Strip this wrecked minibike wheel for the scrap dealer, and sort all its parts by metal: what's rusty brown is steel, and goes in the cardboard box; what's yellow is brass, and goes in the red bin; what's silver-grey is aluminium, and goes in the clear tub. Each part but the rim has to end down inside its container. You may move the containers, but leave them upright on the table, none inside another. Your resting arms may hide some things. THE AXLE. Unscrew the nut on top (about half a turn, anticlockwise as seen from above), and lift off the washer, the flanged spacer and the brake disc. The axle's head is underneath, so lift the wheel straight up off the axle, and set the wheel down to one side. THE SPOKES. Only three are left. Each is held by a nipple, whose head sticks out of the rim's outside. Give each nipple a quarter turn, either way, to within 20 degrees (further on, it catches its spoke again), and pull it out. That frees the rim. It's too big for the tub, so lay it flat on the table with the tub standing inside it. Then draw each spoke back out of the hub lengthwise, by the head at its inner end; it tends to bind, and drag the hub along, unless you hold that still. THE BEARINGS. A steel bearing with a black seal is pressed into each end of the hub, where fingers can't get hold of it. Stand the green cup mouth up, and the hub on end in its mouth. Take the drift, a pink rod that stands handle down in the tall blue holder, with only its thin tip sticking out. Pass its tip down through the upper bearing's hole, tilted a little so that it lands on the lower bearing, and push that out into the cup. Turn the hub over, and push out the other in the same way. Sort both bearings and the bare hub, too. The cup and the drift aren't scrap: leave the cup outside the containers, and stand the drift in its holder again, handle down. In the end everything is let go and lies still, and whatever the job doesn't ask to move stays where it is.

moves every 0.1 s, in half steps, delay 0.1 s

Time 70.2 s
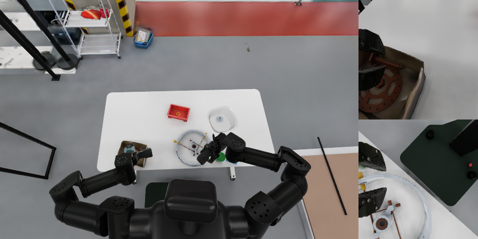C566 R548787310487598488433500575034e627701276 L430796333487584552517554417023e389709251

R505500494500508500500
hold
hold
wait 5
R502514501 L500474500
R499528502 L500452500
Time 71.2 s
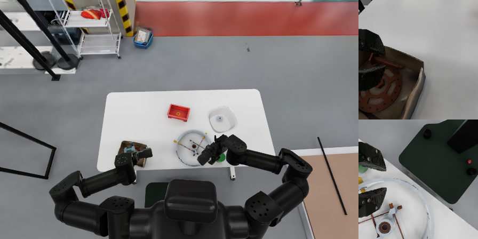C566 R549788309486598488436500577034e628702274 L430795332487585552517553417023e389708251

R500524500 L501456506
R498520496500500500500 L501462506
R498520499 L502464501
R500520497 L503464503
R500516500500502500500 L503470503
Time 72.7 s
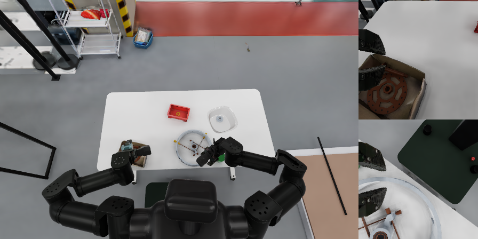C566 R549798309486598489438500578034e626705274 L430783333487584552517554417023e387702251

R497502500500500500466
R498502499500500500475
R500500500500500500493
R500500500500500500493
R500500500500500500493
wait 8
R510500510500486500493 L501478498492496488500
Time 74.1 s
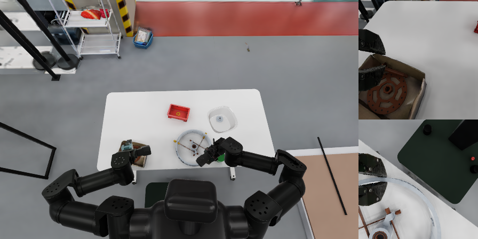C566 R549799309486598489438500578009e626705275 L430783333487584552517554417023e387702251

R519500518500474500493 L504454498482492475500
R529500528501470498493 L515444504481490472500
R531500532503470497493 L528456500481490472500
R528500535503470497493 L552474490480492471500
R524500534501470498493 L564482490481490472500
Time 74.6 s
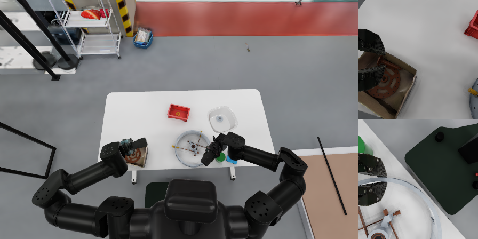C566 R553799313489598486420500560009e626703276 L436775330504593536532533411023e385697251

R518500525501482498493 L543490494488494483500
R517500524501484498493 L546494493490496484500
R517500527501478498493 L559498483483494479500
R514500527501482498493 L557498487485494480500
R514500527501482498493 L556500488485494480500
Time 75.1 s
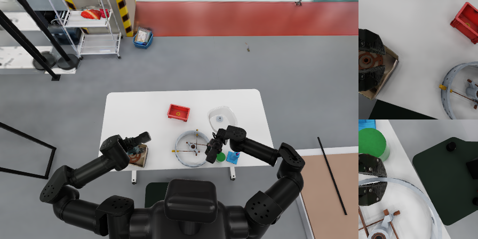C566 R556799318492598484409500542009e623702281 L450773326519595523541514410023e389703256

R515500530501476498493 L565502480482492478500
R512500527501482498493 L557500484485494480500
R510500529501482498493e482508516 L558500485485494480500
R512500530501476498493e477508520 L565502480482492478500
R507500526500480500493 L558502482485494480500e520524513
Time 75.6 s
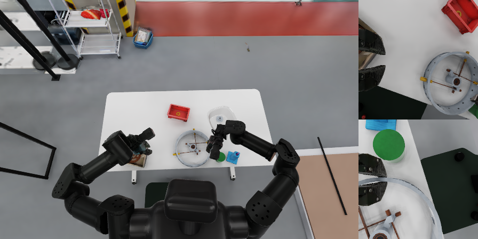C566 R559799325496598482402500522009e618702286 L466773321536593510547491412023e395712261

R504500527500480500493 L557500484485494480500e518520512
R506500531503478500493 L562496486485492478500
R506500528503482500493 L555498485487494482500
R506500528501480498493 L554502484484494482500
R506500531501476498493 L562502483482492478500
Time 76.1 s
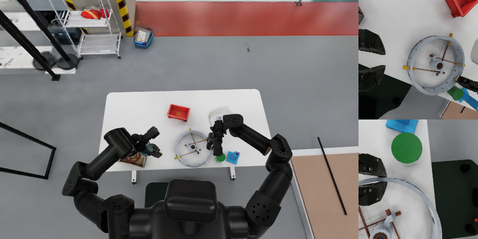C566 R559799330499598482400499503009e612702291 L481773316551586500548472417023e400719264

R503500528501482498493 L554500487485492480500
R500500500500500500493 L500500500500500500500
R500500500500500500493 L500500500500500500500
R502502491 L508498499
R499500494 L509502495
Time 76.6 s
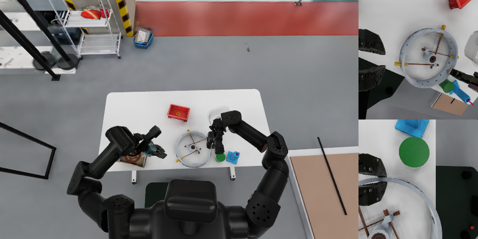C566 R559799331500598481400499496009e609702293 L486772315557582497547465419023e403721264

R499500494e504500498
hold
hold
L512528497489498488500
L523556493479498478500
L512552489483500486500
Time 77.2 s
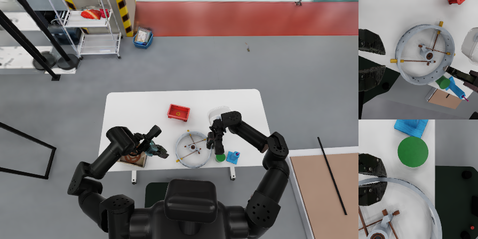C566 R559799330500598482400499497009e610702293 L490777315564576492544455422023e403722264

L509546489484500487500e491492498
L517542495485500483500e497496500
L509548492483498486500
L507528495491500492500
L509522495492500494500
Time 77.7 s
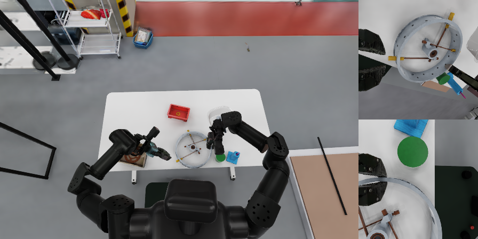C566 R559799330500598482400499496009e610702293 L492786313572567484538442428023e402722263

L512522497492500491500
L510524498492500491500
L508520496495500493500
L508516496494500495500
L507516495494500495500
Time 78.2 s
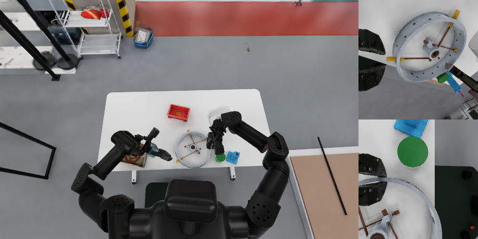C566 R559799330500598482400499496009e610702293 L495790312576561480534435432023e404724263

L507516498495500493500
L507514498495500493500
L505512497
L503506500
hold
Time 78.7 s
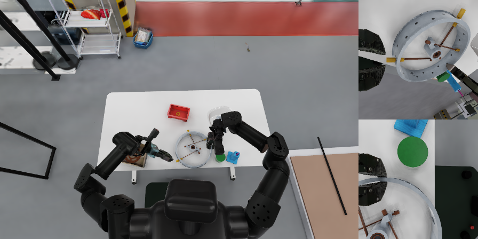C566 R559799330500598482400499496009e610702293 L496793312579557478532431434023e406726264

hold
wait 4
L511508496
L521516493
L516514493
L513512493
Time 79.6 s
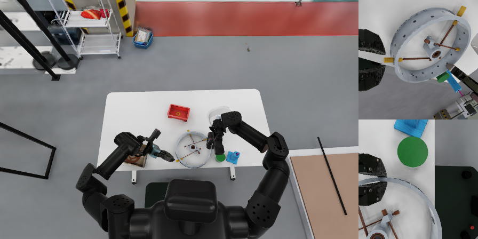C566 R559799330500598482400499496009e610702293 L498795311579557478531431434023e408727264

L514514496
L516514493
L509510495
L508510496
L508512496
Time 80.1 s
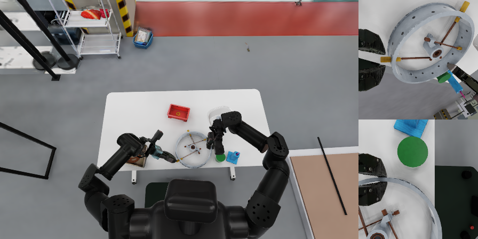C566 R559799330500598482400499496009e610702293 L502797311579557478531432434023e410729264

L512512494
L512512494
L509510495
L504506495500500500477
L500504497500500500477
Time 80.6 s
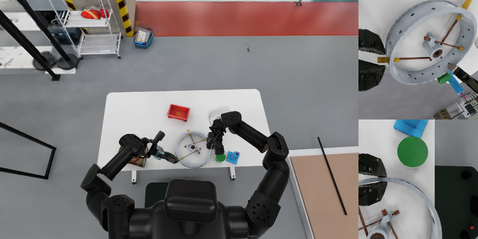C566 R559799330500598482400499496009e610702293 L504799310579557478531431434020e411730264

L498502499499500502484
L500502497499500502489
L500502497500500500489
L498502499500500500489
hold
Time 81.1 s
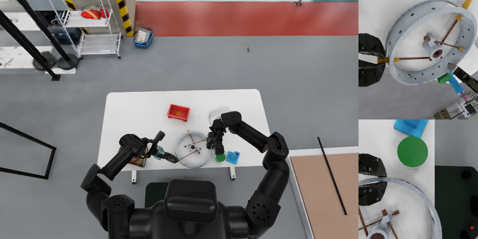C566 R559799330500598482400499496009e610702293 L504799310579557478531432434012e411730264

hold
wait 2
L498502499514500508490
L498502499527500514490
L500502497533500516490
L500502497536500516490
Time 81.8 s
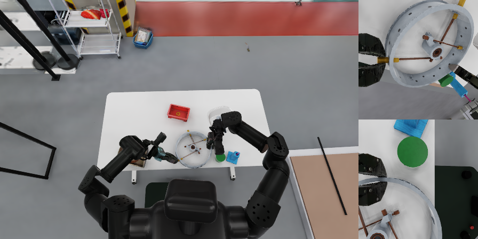C566 R559799330500598482400499496009e610702293 L504799310574566488536445425012e408730260

L500502497536500516490
L500502497533500516490
L500502497533500516490
L500502497533500516490
L500502497533500516490
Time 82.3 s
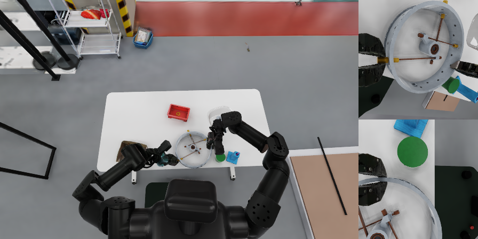C566 R559799330500598482400499496009e610702293 L504799310565576508542473413012e404729253

L500502497533500516490
L500502497535500518490
L500502497535500518490
L500502497533502516490
L500502497533502516490
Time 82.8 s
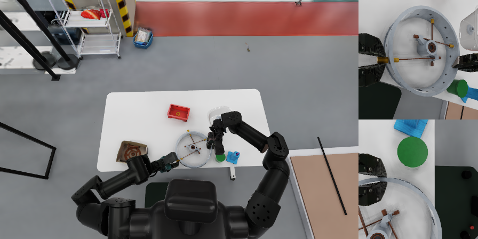C566 R559799330500598482400499496009e610702293 L504799310553579532543508410012e403730248

L500502497533500516490e506512477
L498502496533500516490e510516478
L498502496532500515490
L501502496532500515490
L501502496533500516490
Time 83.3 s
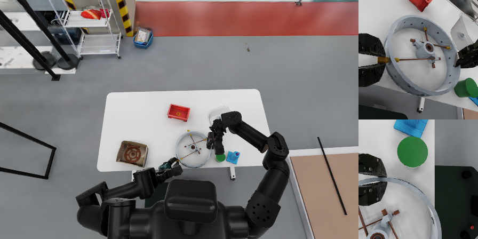C566 R559799330500598482400499497009e610702293 L504799311541571558539543419012e406733243

L501502496533500516490
L504504495532500515490
L505504497532502515490
L488502490518502509490
L477502484
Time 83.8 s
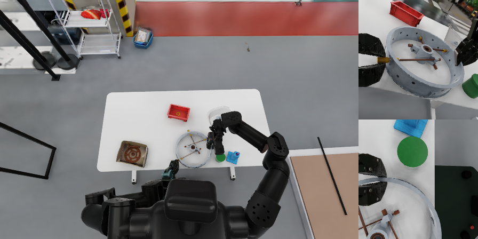C566 R559799330500598481400499496009e610702293 L503799310533558574532567433012e409736242

L471502485
L483502489
L486502492
L486502492
L483502492
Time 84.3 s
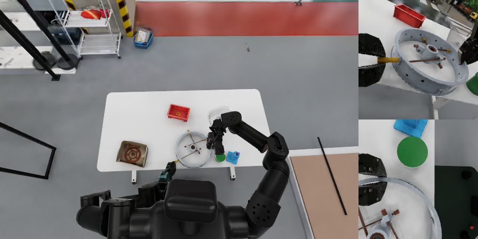C566 R559799330500598481400499496009e610702293 L498799307533558575531568434012e405733239

L487496494
L488496496
L488498496
L491498498
L496496499
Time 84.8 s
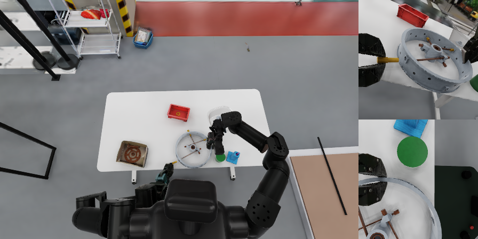C566 R559799330500598481400499496009e610702293 L494800306532558575531568434012e402730238

L502494501
L503496503
L503496503
L503496503
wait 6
R500500500500500500523 L495476516
R500500500500500500523 L490452535498498499490
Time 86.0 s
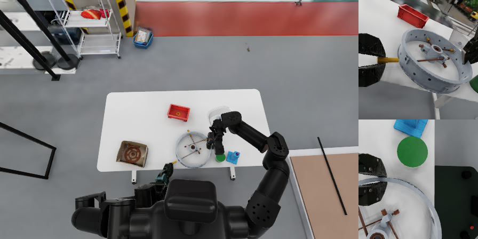C566 R559799330500598481400499496010e610702293 L494798306533558574532567433012e401730238

R500500500500500500519 L483438550
R500500500500500500508 L488456537
L497478546495492496490
L502490561489486491490
L506484582490484490490
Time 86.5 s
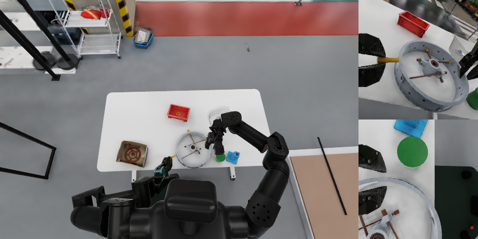C566 R559799330500598481400499496029e610702293 L493790315532560573536564432012e401729242

L499490558493488492490
L504492559493488492490
L507502565488484490490
L509498579489482488490
L505496558493488492490
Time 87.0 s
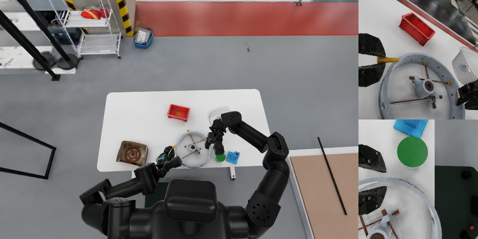C566 R559799330500598481400499496029e610702293 L495789331529565571550553431012e409736247

R498474496501504498500 L503498557491488492490
R498450490503510500500 L506502566488484490490
R496434492504510501500 L508496583489482488490
R500452497503506500500 L506498556491488492490
R495470491504512501500 L503496557491486492490
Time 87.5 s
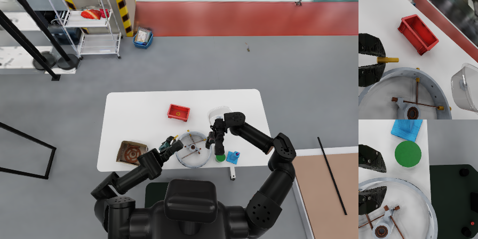C566 R559790328500599483400500502029e615699290 L498789346526569568562542434012e421741255

R495478481506522499500 L507500565488484490490
R494478472506524499500 L510498577487482487490
R493486477503516500500 L506498556492488491490
R495490478504516498500 L505498555491488492490
R493492477507520498500 L508502563488486490490
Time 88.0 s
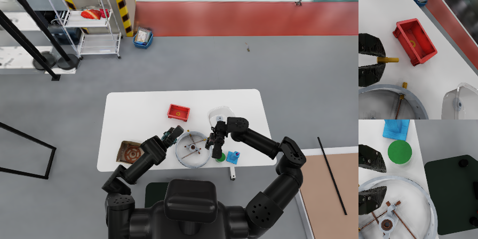C566 R557785324499599488402501521029e622697284 L500789361524574563573529438012e434742265

R493492471507522498500 L510496577487482487490
R496496479503516500500 L506496553491488492490
R496502479503516500500e513514477 L507496555489488491490
R495506478506522499500e513516474 L510502564486486489490
R491508470506522499500 L510498574487484487490
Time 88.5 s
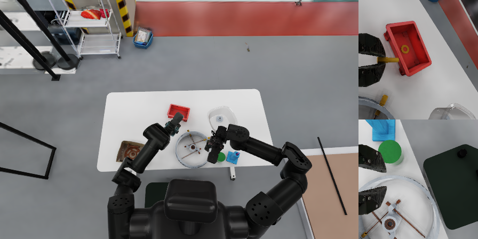C566 R556784319499600494408501538029e626698279 L503789377524578558583515446012e444739276

R495506478504514498500 L507496555492488491490e522464549
R497506482503512500500 L506496543492490494490e513464544
R498508483503512500500 L499498543493490497490
R498508483501512498500 L502496540494492495490
R497508485501510498500 L503498531494494495490
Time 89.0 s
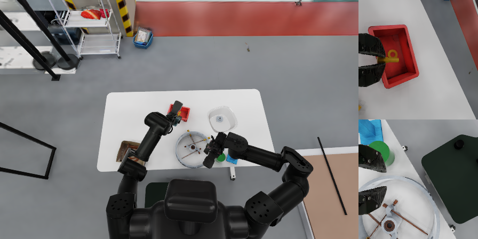C566 R555786316499600498413500549029e628700275 L505789387524580555588506453012e451732286

R497506488501506498500 L500500526495494496490
R497506488500504500500 L502498522497494497490e497470526
R499504492500504500500 L501498518e490470525
R499504492501506498500 L492498519497496500490
R499504492 L495500516
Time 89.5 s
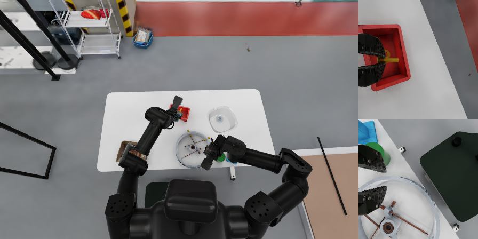C566 R554787314500600499417500555029e628701274 L506789393524582553590501457012e453725292

R498504490500504500500 L500500516497496497490
R498502493 L501500511
R499502494 L498498506e491486511
Le488488508
L489502504
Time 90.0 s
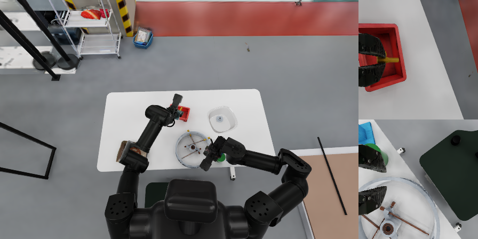C566 R554787313500600499418500557029e628702274 L507789395525582552591499458012e453723294

L493502502
L494502501
hold
hold
R500518497 L497516500
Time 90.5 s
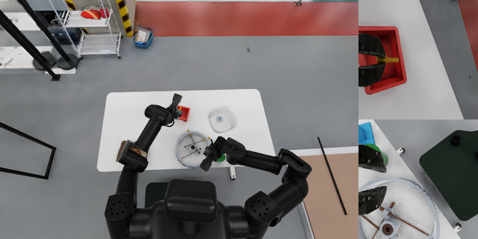C566 R554787313500600499418500557029e628702274 L506789395524582552591500458012e453722294

R501534496 L499528502
R501538493 L497532500
R499526494 L501526496
R500520497 L501522496
R500518500 L501522498e492492504
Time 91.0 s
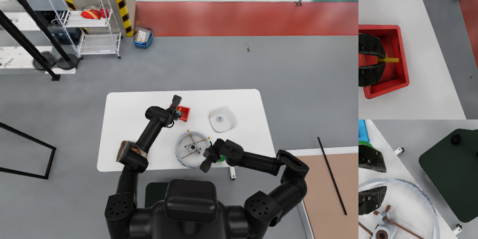C566 R554794312500600500418500557029e627704274 L505794396524582552591500459012e453722294

R498516499 L501522498e492490507
R498514499 L492516501
R499514502 L496514502
R499516502 L499516502
R498512499 L498514499
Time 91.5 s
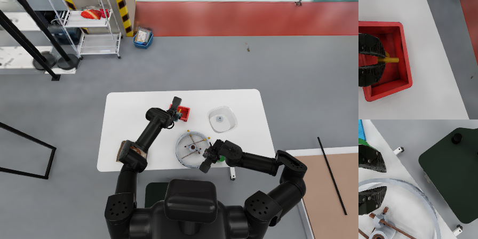C566 R554798312500600500418500557029e626705274 L505799396524582552591500459012e452722294

R498506499 L501508498
L501504498
R499502502500500500471 L501504498500500500514
R499502502500500500471 L501504498500500500511
R499500502500500500479 L501504498500500500509
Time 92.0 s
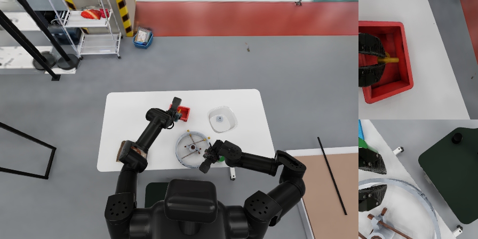C566 R554798312500600499418500557016e626706274 L505799396524582552591500459016e453722294

R500500500500500500492
R500500500500500500492 Le496494505
R500500500500500500492 Le496494505
L495498503
L497498503
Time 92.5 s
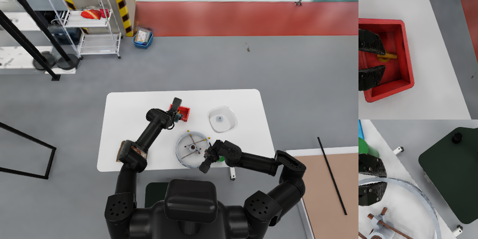C566 R554799312500600499418500557009e626706274 L505800395524582552591500458022e452721295

hold
hold
hold
hold
hold
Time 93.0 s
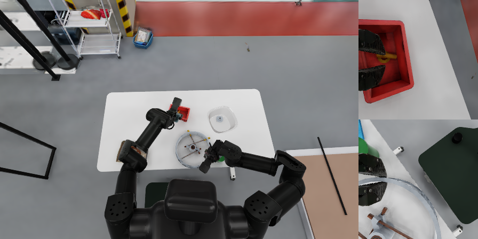C566 R554799312500600499418500557009e626706274 L506800395524582552591500458022e452721295

hold
hold
R504500508500492500492 L500470497
R507500516500482500492 L499440494498502499500
R509500517502484501492 L503436500
R511500519503488500492 L496454476495508493500
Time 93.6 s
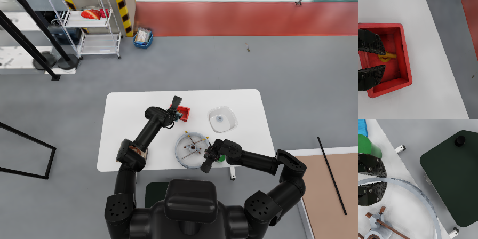C566 R554799313499600499412500548009e626705275 L505791395525582551591499458022e448721295

R512500520501486498492 L492472443489514488500
R514500524501484498492 L486480438487514487500
R512500523500484500492 L487488433484514487500
R511500522500484500492 L488490429486516486500
R511500522501486498492 L485492432486516486500e440494482
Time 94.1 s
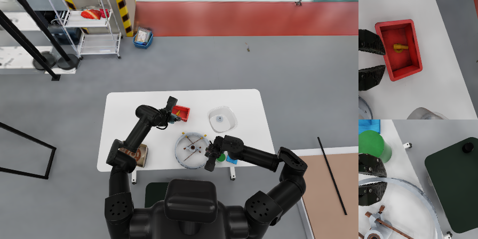C566 R556799317499600499406500535009e626703277 L503786379540584537584484447022e437720292

R510500523501486498492 L483498428484516487500e440490482
R510500523503484500492 L483498428486516489500
R510500523503484500492 L484498431486516489500
R510500523501484498492 L485506426484516487500
R508500525501484498492 L483510425484516487500
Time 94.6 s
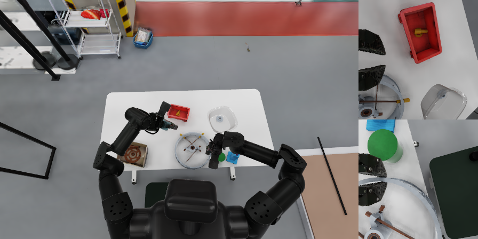C566 R558799321499600499402500521009e624702279 L500785363553582522574468440022e425719288

R507500523501486498492 L485512426484516487500
R507500523502486501492 L486516428484516487500
R504500524502484501492 L483520428484516487500
R506500525501484498492 L482524427486516489500
R504500524501484498492 L483526428486516489500
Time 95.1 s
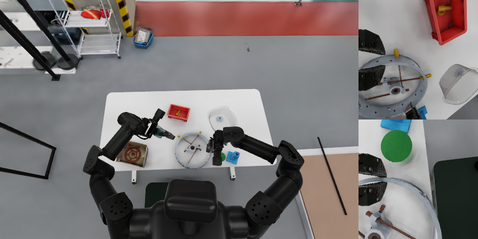C566 R559798324499600499400499509009e622701282 L496788344565576501558450436022e415718283

R500500500500500500492 L500500500500500500500
R500500500500500500492 L500500500500500500500
R500502487496492502492 L509490492498504493500
L496508486
L501502496
